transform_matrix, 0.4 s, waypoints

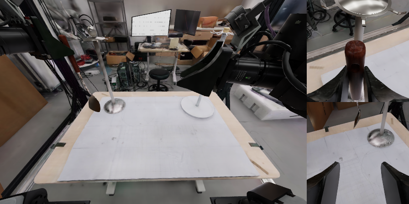R 255 -94 342, 36 93 -1, 93 -36 -2, 51. L 396 291 371, 89 -43 -11, -43 -90 4, 17. Camera -1 -2 477, 75 -2 -66, -2 -100 1
right matrix: 0.020 0.934 0.356 0.255 0.002 -0.356 0.935 -0.094 1.000 -0.018 -0.009 0.342; gripper: 0.051
left matrix: 0.116 -0.432 0.894 0.396 -0.016 -0.901 -0.433 0.291 0.993 0.036 -0.111 0.371; gripper: 0.017

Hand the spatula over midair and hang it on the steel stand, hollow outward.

left matrix: 0.070 -0.421 0.905 0.398 -0.013 -0.907 -0.421 0.293 0.997 0.018 -0.069 0.381; gripper: 0.000
